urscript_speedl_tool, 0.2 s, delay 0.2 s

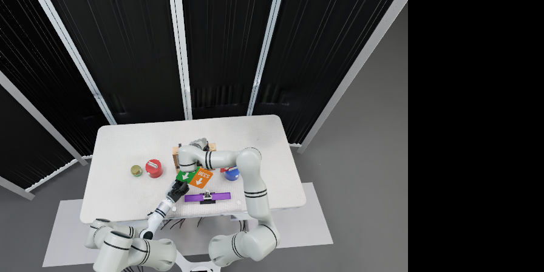R -39 968 502, -12 92 -36, -7 36 93, 25, tips -16 97 109, -32 119 134, -29 87 77, -41 86 60, -60 81 54. L -98 1066 443, 53 -81 27, 7 36 93, 4, tips 13 98 103, 39 104 132, 36 84 80, 49 85 63, 64 81 53. Camera 1233, -1 83 55, 100 1 0

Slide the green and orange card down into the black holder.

speedl(in_tool([0.011, -0.018, 0.008, 0.12, 0.01, 0.13]), a=5) # right
rq_move(186) # right
set_thumb([0.000, 0.000, 0.000]) # right
set_index([0.000, 0.000, 0.000]) # right
set_middle([0.000, 0.000, 0.000]) # right
set_ring([0.000, 0.000, 0.000]) # right
set_little([0.000, 0.000, 0.000]) # right
speedl(in_tool([0.000, 0.000, 0.000, 0.00, 0.00, 0.00]), a=5) # left
rq_move(255) # left
set_thumb([0.000, 0.000, 0.000]) # left
set_index([0.000, 0.000, 0.000]) # left
set_middle([0.000, 0.000, 0.000]) # left
set_ring([0.000, 0.000, 0.000]) # left
set_little([0.000, 0.000, 0.000]) # left
